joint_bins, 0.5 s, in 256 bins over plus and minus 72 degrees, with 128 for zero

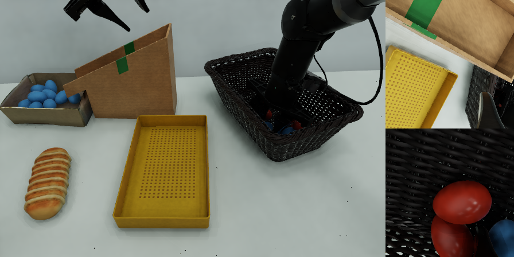R joints 15 148 -108 10 50 59, 466 -128 26, 1 15 -99, -77 -63 -10, 36. L joints -11 128 -115 -27 61 -34, 517 123 244, 29 -46 -84, 44 -71 55, 38. Camera 29 13 416, 75 2 -66, 1 -100 -2

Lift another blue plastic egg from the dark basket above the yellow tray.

128 128 128 128 128 128 91 128 128 128 128 128 128 99
